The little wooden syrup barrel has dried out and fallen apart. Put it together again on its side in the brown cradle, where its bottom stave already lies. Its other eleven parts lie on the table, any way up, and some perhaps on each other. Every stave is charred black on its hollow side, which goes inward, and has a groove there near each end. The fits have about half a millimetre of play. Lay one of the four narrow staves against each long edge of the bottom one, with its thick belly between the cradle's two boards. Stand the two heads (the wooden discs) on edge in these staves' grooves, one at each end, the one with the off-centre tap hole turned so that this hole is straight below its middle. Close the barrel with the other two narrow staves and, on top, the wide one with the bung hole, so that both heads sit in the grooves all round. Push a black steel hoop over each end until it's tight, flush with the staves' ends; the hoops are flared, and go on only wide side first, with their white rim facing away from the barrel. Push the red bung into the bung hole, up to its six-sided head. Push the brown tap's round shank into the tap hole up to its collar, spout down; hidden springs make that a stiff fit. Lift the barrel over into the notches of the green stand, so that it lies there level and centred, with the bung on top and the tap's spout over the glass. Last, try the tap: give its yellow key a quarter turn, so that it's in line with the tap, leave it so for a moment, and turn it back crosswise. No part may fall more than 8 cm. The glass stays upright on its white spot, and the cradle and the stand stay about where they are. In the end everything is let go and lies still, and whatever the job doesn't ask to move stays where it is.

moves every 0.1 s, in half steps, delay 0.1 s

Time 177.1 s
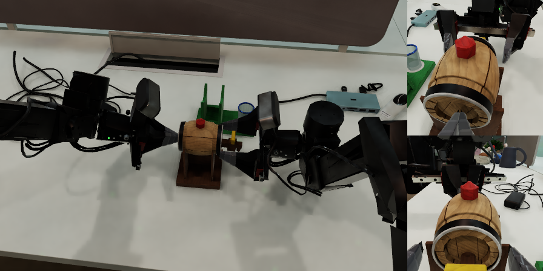C546 R509628366401499511511503599073 L492633368593534511512499401000

R498500502502500500475
R500500502500500500486
R500500500500500500490
R500500500500500500490
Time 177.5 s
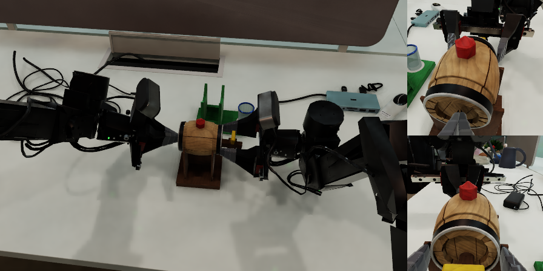C546 R509628366401499511511503599059 L492633368593534511512499401000

R500500500500500500490
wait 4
R486500495500498500490 L511496491500504498500
R473500490500494500490 L521494482500508496500
R467498487500492500490 L530492471500514496500
R460500481500490500490 L537490463500518494500
R462500479500490500490 L537490463498518494500
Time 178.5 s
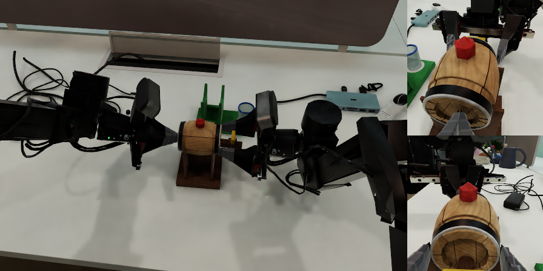C546 R508628366401499511511503599059 L492633368593534511512499401000

R462500481500490500490 L537490463500516494500
R462500481500490500490 L537490463500516494500
R462500481500490500490 L537490463500516494500
R462500481500492500490 L537490463500518494500
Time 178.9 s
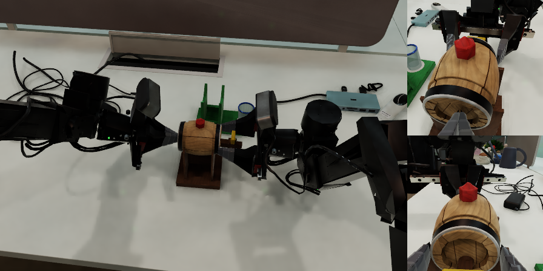C546 R508628366401499511511502599059 L492633368593534511513499401000

R471500484500494500490 L530490471500514494500
R477500488 L524492478500512496500
R481500492500496500490 L520494480500510496500
R485500493 L517494485500508496500
R490500495500498500490 L513496489500506496500
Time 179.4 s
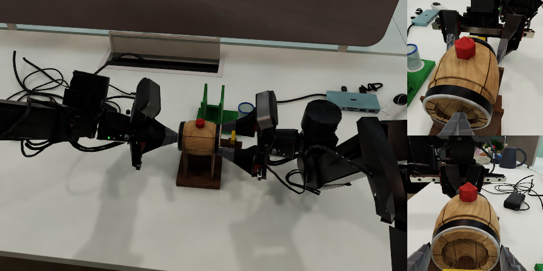C546 R508628366401499511511502599059 L492633368593534511513499401000

R492500497 L509496493500504498500
R496500498500500500490 L506498496
R500500500 L504498498500502498500
L504498498
L504498498
L504498498
L504498498
L504498498
L504498498
L504498498
L504498498
L504498498
L504498498
R498500500500500500517 L502500498
R498500498500500500517 L500500500
R500500500500500500511 L490500501
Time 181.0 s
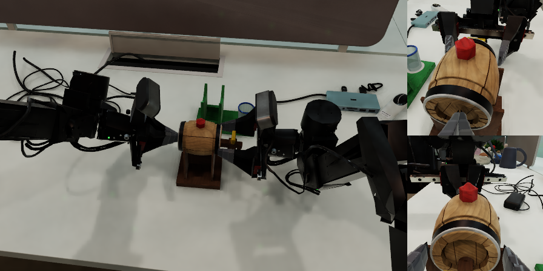C546 R508628366401499511511503599069 L492633368594533511512499401000

L478502506500502502500
R508500499 L456502508499500506500
R516500499 L435510511495494510500
R532496497 L426514504487482517500
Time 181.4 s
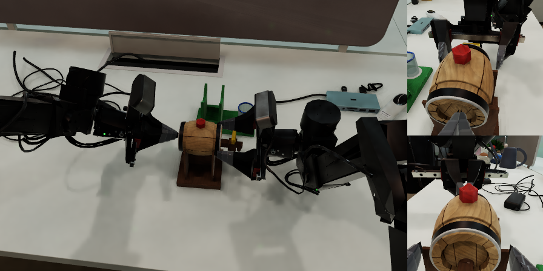C546 R508628366401499511511503599075 L489631367595532507508499400000

R544490496500502500500 L431504496484476521500
R544462494 L437504489480468528500
R536434495502504500500 L435512487477462532500
R518418495500504500500 L435514487475460532500
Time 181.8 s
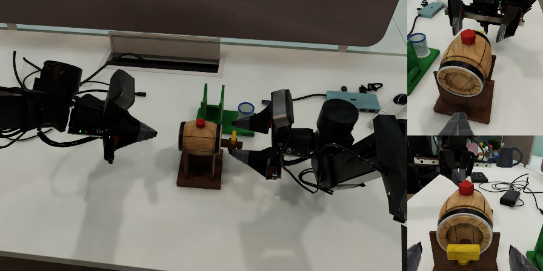C546 R516625366401499513513503599075 L479628365590541514519492402000

R503420494494506500500 L437516489475460532500
R500446494494506500500 L449520494480470526500
R494468497486514501500 L445518491482468526540
R490478495476522502500 L437516485478462528540
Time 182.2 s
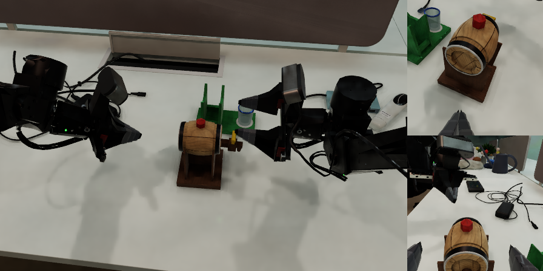C546 R516612365401499517517505598075 L472627362581553523536486408006

R486480495472528500513 L430510484478456530540
R486482497472530500513 L428512482479456532540
R488490497472532498507 L426514480477454532540
R488492497472532496500 L424512480479454532529
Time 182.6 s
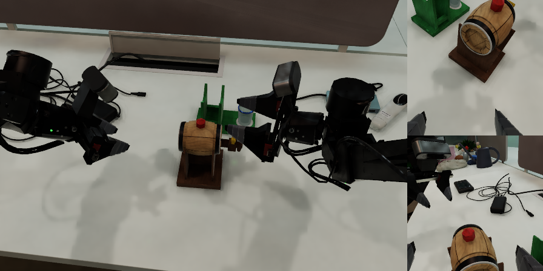C546 R514609364405503531531519593087 L465624358570564532553483417058

R488492497472534496500 L424514478481454532513
R488494495471534494500 L424512476481454532500
R488494495473534492500 L424512474483454532500
R490494495473534492500 L422508474485452531500
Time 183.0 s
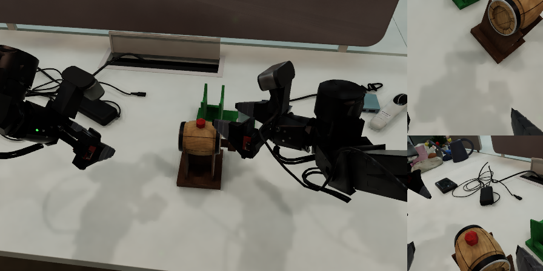C546 R509607363415515551553535578087 L455622353549577540575485436087

R490498495473534490500 L422504474487452531500
R492498495475536490500 L422504474487454531500
R490496495477536488500 L430504478490460529500
R490490497479536488500 L436506481494464525500
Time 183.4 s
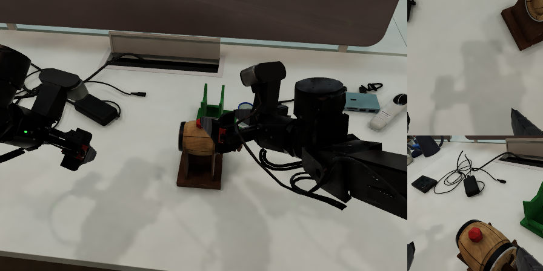C546 R506607361430530564571541558087 L446621349529585544589493455087

R492494495481536486500 L451508488496476518500
R494502495483538483500 L461512493495484514500
R493512493486538481500 L467514495495490514500
R493518493488538479500 L468512497495490514500
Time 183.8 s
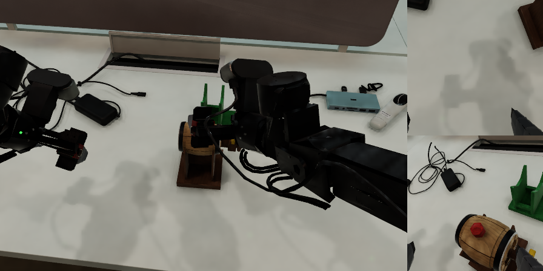C546 R502608360449546573586538536087 L443620348522586546593496463087

R494524495492538479500 L470512497495492512500
R494528497494538476500 L470512497497492512500
R494530497498536476500 L476508498499494510500
R496524496500534478500 L484506499499496506500
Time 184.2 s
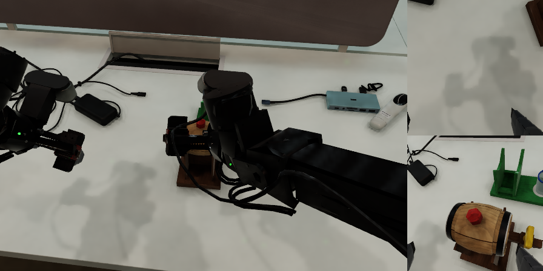C546 R499613359474556579596524514087 L441621347518587545594499466087

R500514498503524486500 L492504499
R502510500505520488500 L496502498
R500506502507518487500
R498508498507518487500
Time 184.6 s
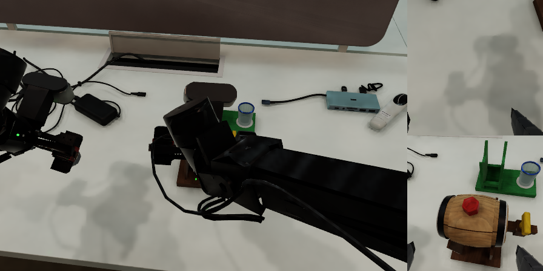C546 R497618358492557582599513501087 L439621347516588545594500467087

R498506498507516489500
R502500502505512494500
R502500502505512494500
R500502502507514491500
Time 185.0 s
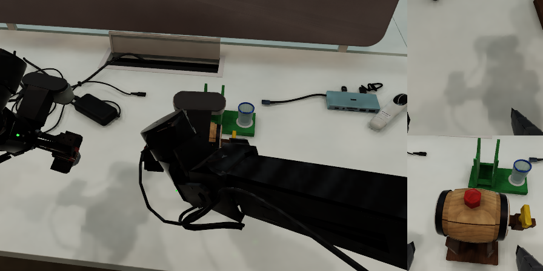C546 R496620357502555584600506494087 L439621347516588545594500467087

R498504498507512489500
R502500500505508494500
R504494504504506500500
R504492504
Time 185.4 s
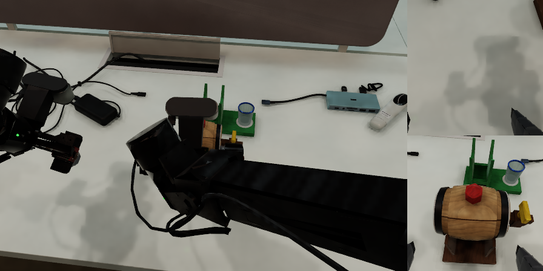C546 R496622357509553585599501489087 L439621347516588545594500467087

R504494504
R504494504
R504494504
R502494502
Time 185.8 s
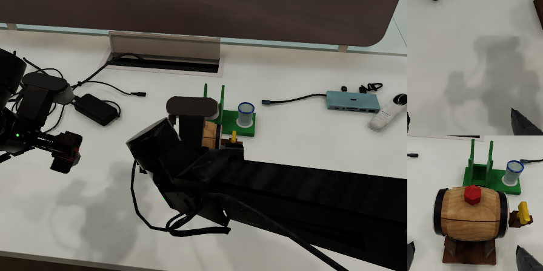C546 R496621357509552585599501489087 L439621347516588545594500467087

R502496502
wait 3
R503502508
R503506514
R502512522
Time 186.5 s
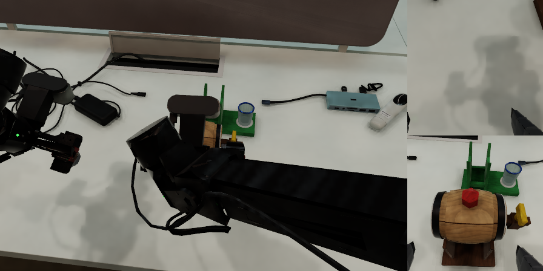C546 R497621358510552585599501487087 L439621347516588545594500467087

R500516526
R496512518
R495510514
R493510515
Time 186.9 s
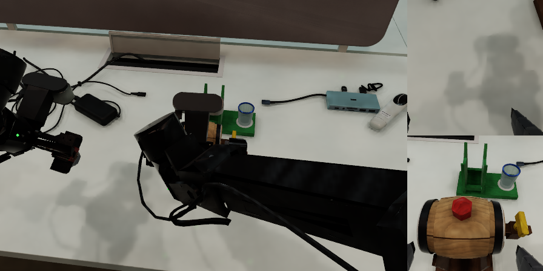C546 R498623362511551585599501486087 L439621347516588545594500467087

R493510513
R495508510
R495508512
R495510514
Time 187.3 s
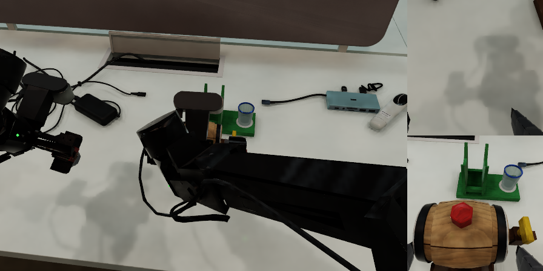C546 R498624364511551585599501486087 L439621347516588545594500467087

R495508510
R495506508
R495506510
R495506508
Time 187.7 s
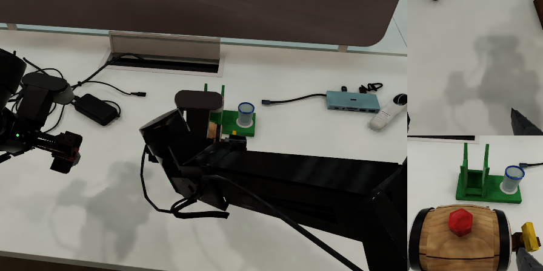C546 R498626366511551585599501486087 L439621347516588545594500467087

R492504505
R492502501
R494502500
R494502500500498500481
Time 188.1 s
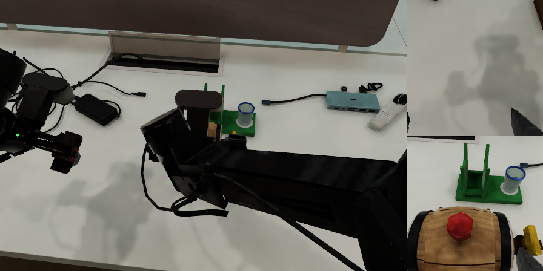C546 R498626367511551585599501486087 L439621347516588545594500467087

R494502500500498500481
R498504498500498498489
R498502500500498498489
R498502500500500500489
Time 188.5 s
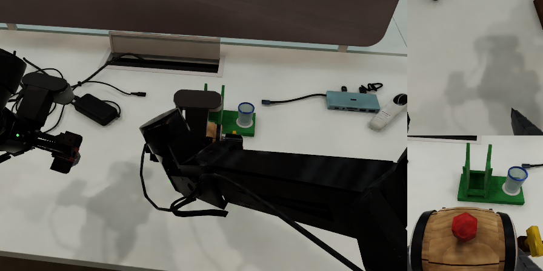C546 R498626367510551585599501487080 L439621347516588545594500467087

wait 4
R500492500
R500482500
R500462500
R500440500
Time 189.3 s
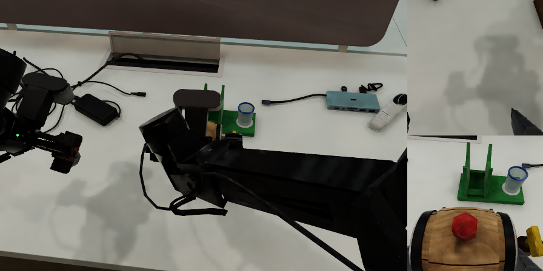C546 R498626367511553584599500487080 L439621347516588545594500467087

R503424512
R506412526506502503490
R512426551508504503490
R522444570508506503490
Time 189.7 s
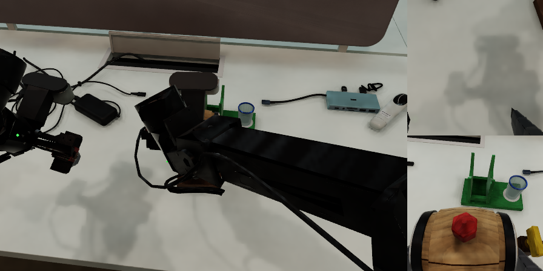C546 R497618369509555583599500489080 L439621347516588545594500467087

R518468549508506501490
R514476547506504500490
R509470563508504501490
R511466557510504503490
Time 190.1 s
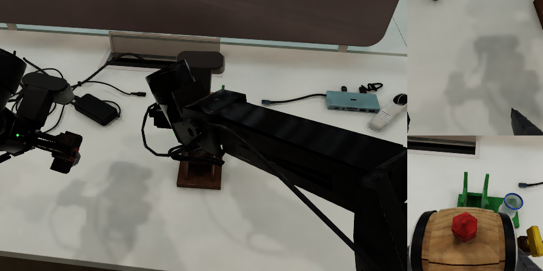C546 R499617380511555583599499488080 L439621347516588545594500467087

R521464560510506503490
R516464569510506503490
R509464557510504503490
R512472551508504501490
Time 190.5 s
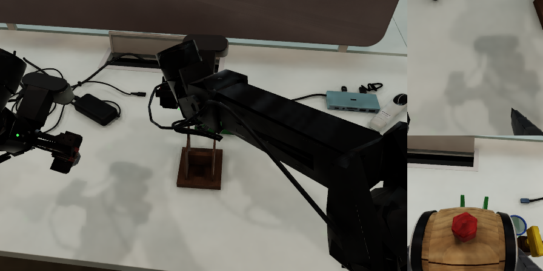C546 R502616391512555583599500486080 L439621347516588545594500467087

R512474551508504501490
R510474547510502503490
R509482533510502503490
R508484523510504503490
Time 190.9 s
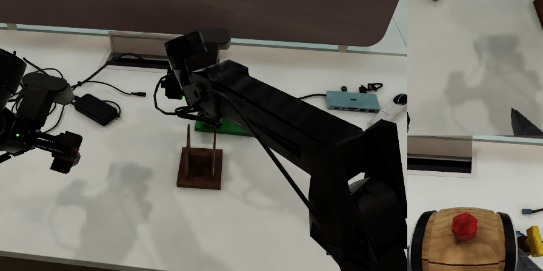C546 R503618399512555583599500486080 L439621347516588545594500467087

R504482520512504503490
R500474518512502503490
R501472516512502503490
R503474512512504505490
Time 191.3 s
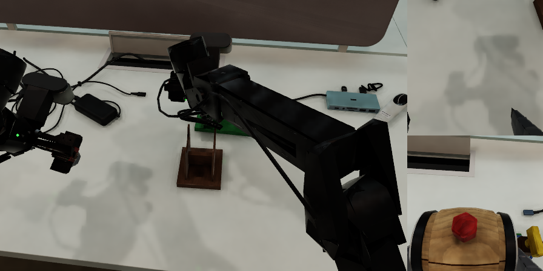C546 R504622401513555582599499485080 L439621347516588545594500467087

R503478510510504505490
R503482510510504503490
R503484508508502503490
R502482506508502503490
